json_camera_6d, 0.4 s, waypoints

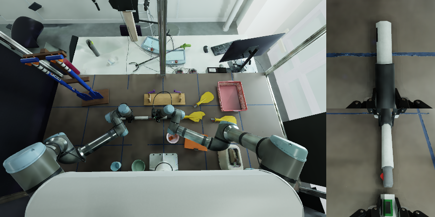R -76 94 1289, -42 29 86, -1 -95 31, 29. L -315 98 1289, 0 32 95, -1 -95 32, 37. Camera 1276, -1 -32 -95
{"right": {"position": [-0.076, 0.094, 1.289], "rotation": [-0.909, -0.119, -0.400, -0.013, -0.950, 0.312], "gripper": 0.029}, "left": {"position": [-0.315, 0.098, 1.289], "rotation": [-1.000, 0.012, -0.004, -0.013, -0.949, 0.316], "gripper": 0.037}}

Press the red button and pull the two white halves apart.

{"right": {"position": [-0.076, 0.093, 1.289], "rotation": [-0.909, -0.119, -0.400, -0.013, -0.950, 0.311], "gripper": 0.059}, "left": {"position": [-0.319, 0.088, 1.260], "rotation": [-1.000, -0.001, 0.000, 0.001, -0.949, 0.316], "gripper": 0.000}}
